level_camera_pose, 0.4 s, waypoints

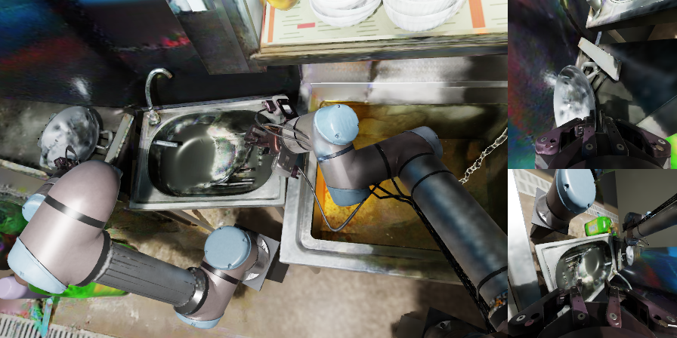R -179 817 369, -67 71 22, -67 -70 23, 50. L -851 982 434, -26 67 70, 28 74 -61, 15. Camera 1023, -21 91 35, 97 22 0
R455704342433571522433430523050 L287745359474567570528574439015

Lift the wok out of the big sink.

R455704342433571522433429523050 L287745359474567570528574439000
